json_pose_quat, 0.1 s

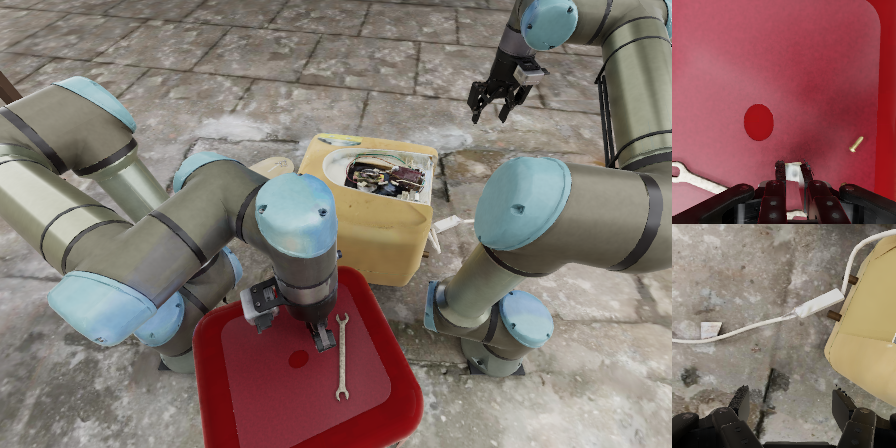R 451 -377 399, -1 0 -100, -17 99 0, 70. L -75 41 350, 0 0 -100, 92 39 0, 14. Camera -271 1 888, 61 1 -79, 1 -100 -1
{"right": {"position": [0.451, -0.377, 0.399], "rotation": [0.004, 0.084, -0.996, -0.001], "gripper": 0.070}, "left": {"position": [-0.075, 0.041, 0.350], "rotation": [0.000, 0.554, 0.832, -0.001], "gripper": 0.014}}

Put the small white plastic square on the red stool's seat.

{"right": {"rotation": [0.004, 0.083, -0.997, -0.001]}, "left": {"position": [-0.076, 0.042, 0.348], "rotation": [0.000, 0.554, 0.832, 0.003], "gripper": 0.000}}
